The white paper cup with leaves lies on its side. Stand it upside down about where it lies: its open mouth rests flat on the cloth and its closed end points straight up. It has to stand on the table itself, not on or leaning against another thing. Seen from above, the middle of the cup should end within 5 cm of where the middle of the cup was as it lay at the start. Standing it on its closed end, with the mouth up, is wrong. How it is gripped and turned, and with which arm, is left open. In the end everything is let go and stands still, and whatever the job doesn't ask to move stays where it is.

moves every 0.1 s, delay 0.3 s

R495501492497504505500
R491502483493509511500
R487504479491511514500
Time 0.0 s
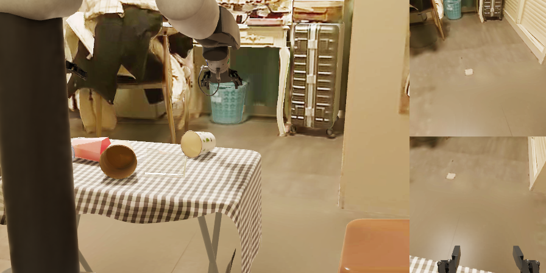C516 R508573620509557582600497491071e487507491 L399570648531557576592502461071e357507524

R487505479491512515500
R487508480491512516500
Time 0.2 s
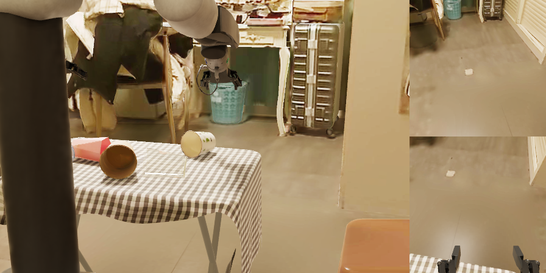C516 R507573617509561579599501487071e485508490 L399570648531557576592502461071e357507524

R488510481491513516500e487502498
R490513482491513515500e490501502
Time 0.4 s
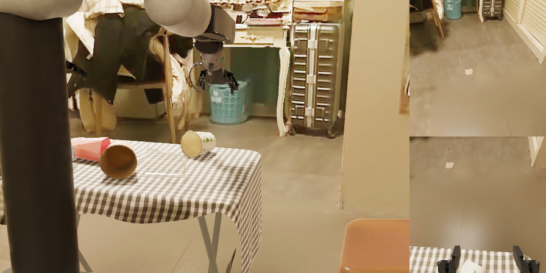C516 R505574613509567573597510479071e482509488 L399570648531557576592502461071e357507524

R490516483490512514500
R491518486491512515500
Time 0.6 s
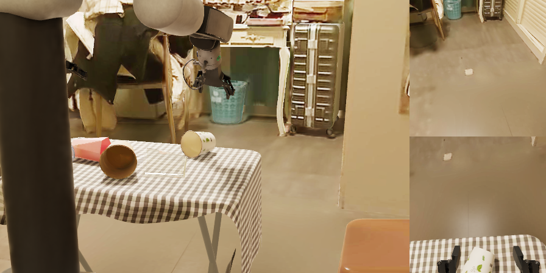C516 R502576609507573568593520469071e478509488 L399570648531557576592502461071e357507524

R491518489492511515500
R495517491493509512500e501498510
